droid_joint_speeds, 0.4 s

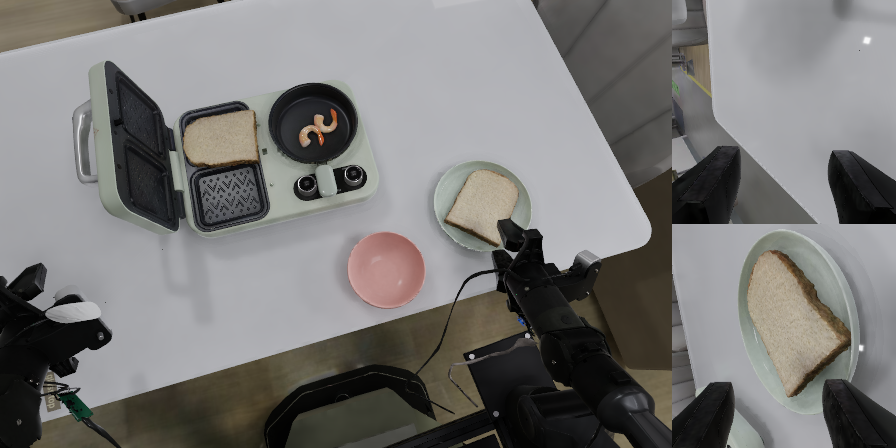R joints -5 60 -7 3 -15 89, 258 -323 85, 81 -11 -57, -57 7 -82, 48. L joints 11 65 -41 -7 20 98, 326 338 196, 77 11 -63, -63 -6 -77, 48. Camera 146 -15 763, 30 -7 -95, -25 -97 -1

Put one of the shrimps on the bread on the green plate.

[0.01, -0.01, 0.00, 0.02, 0.00, -0.02, 0.41, 0.00, 0.00, 0.00, 0.00, 0.00, 0.00, 0.41]
